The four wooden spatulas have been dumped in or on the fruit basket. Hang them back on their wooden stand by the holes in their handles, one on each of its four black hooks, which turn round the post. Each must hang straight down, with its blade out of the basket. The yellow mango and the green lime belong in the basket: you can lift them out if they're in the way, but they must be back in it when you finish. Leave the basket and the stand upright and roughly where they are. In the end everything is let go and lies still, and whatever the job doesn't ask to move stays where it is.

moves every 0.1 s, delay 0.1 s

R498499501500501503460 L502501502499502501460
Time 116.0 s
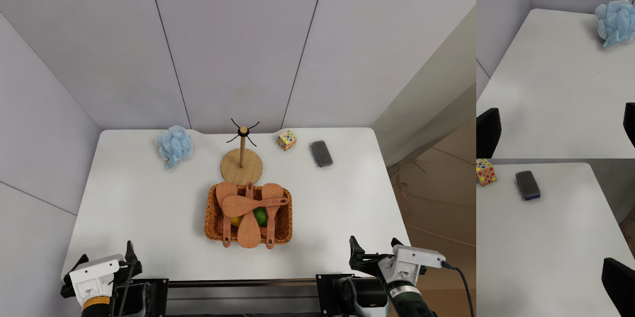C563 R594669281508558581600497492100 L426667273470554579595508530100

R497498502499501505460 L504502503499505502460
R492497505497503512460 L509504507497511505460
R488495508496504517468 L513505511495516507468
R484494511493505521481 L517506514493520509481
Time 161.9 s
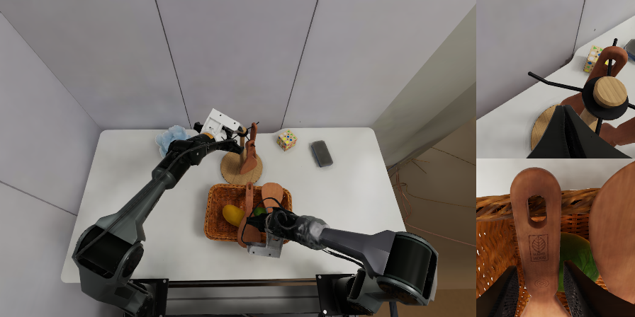C563 R534709298503598520401501512034 L503666360544561566584500445000

L511510475498500503500
L515511476498501503500
L518512477498501504500
L520513481498498504500
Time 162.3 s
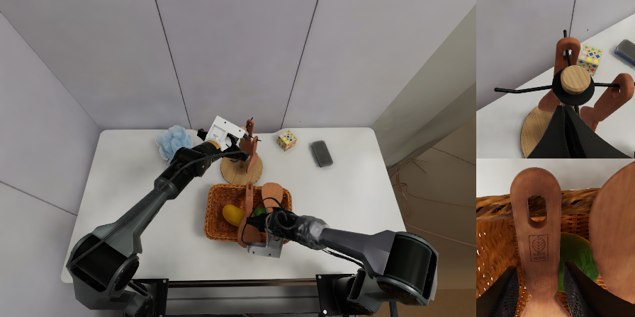C563 R534709298503598520401501512034 L507665355543560567584499446000

L521514483498495504500
L519508488498490503500
L516498494500487501500
L510483498502490500500
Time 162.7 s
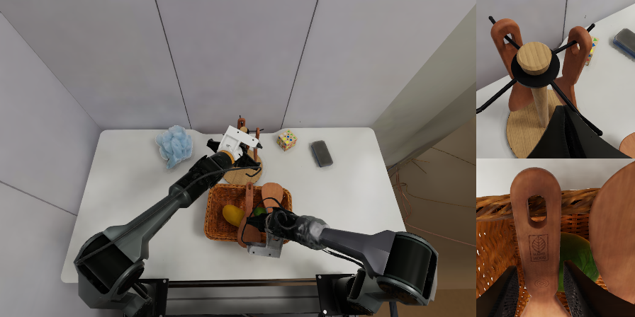C563 R534709298503598520401501512034 L513670350534566567589501454000

L505475500503494499500
L503474499503498499500
L502476499
L502479498
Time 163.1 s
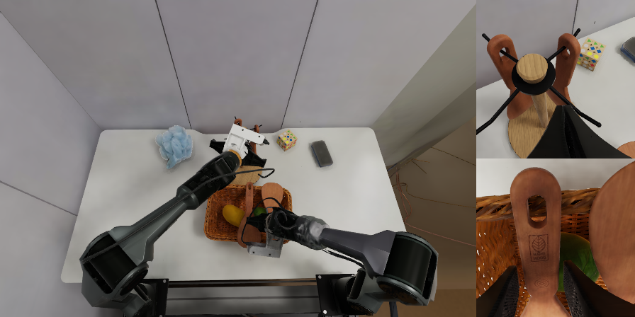C563 R534709298503598520401501512034 L513665350529565570592502460000

L503480498
L503481498502502499500
L504481498502502499500
L503481498503502499500
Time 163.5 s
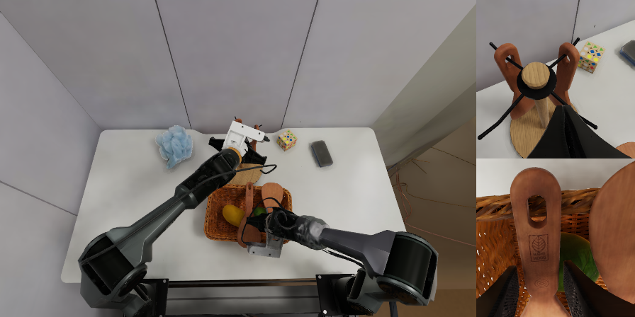C563 R534709298503598520401501512034 L513662350529566569591502459000

L503480499503501499500
L502482499503501499500
L503485499
L503488499
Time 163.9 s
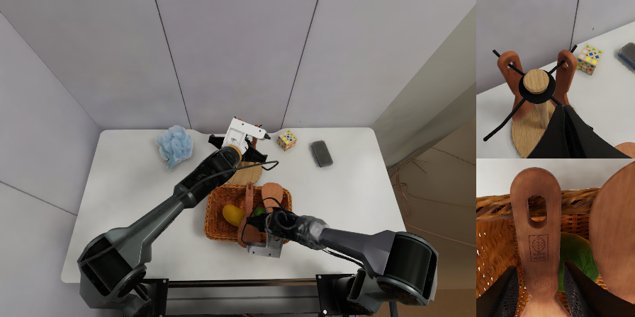C563 R534709298503598520401501512034 L513660350529566570591502459000

L503489499
L503489499
L503490499
L502491499
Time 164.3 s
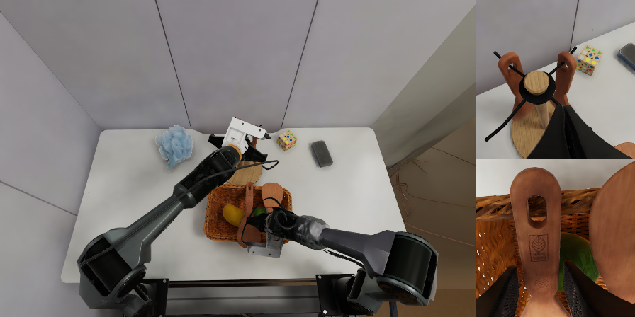C563 R534709298503598520401501512034 L513658350530565570591502459000

L502494499
L502496500
L502498500
hold
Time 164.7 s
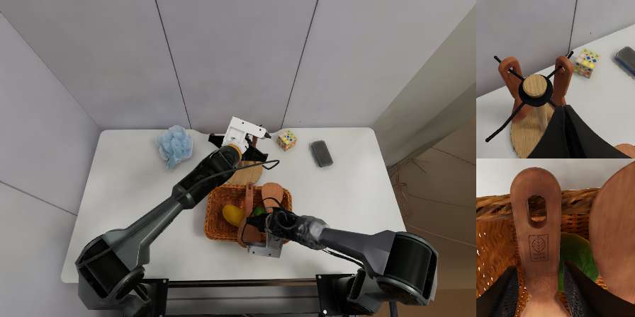C563 R534709298503598520401501512034 L514657350531564570591502459000

hold
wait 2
R500500500499500500466 L495502496499500500534
R500500500499500500466 L490505492498500501534
R499500500499500500476 L480511484495499502524
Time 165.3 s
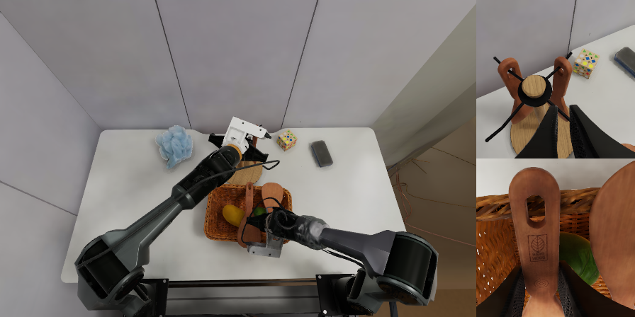C563 R534709298503598520401501512025 L513657349531564570591502459020

R499500500500500500476 L472516478492498502505
R499500500500500500476 L473517479492498502500
R498497500 L469519478491497502500
R498495500 L466521476490497503500
